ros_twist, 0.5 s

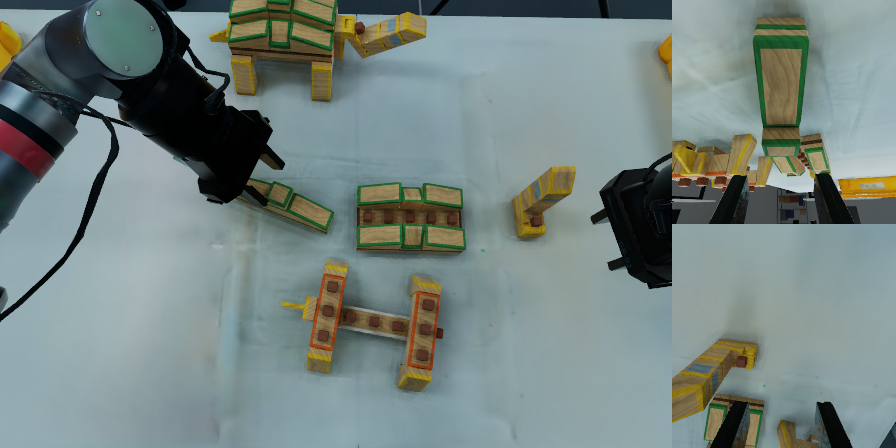R 283 -328 151, 0 1 -100, -98 -17 0, 47. L 371 94 100, -20 -53 -82, 94 -35 0, 47. Camera 154 0 623, 29 0 -96, 2 -100 1

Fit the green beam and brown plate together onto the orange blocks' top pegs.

right_twist: {linear: {x: 0.000, y: -0.001, z: 0.000}, angular: {x: 0.00, y: 0.00, z: 0.00}}
right_gripper: {position: 0.048}
left_twist: {linear: {x: -0.013, y: -0.031, z: -0.089}, angular: {x: 0.00, y: 0.00, z: -0.02}}
left_gripper: {position: 0.048}
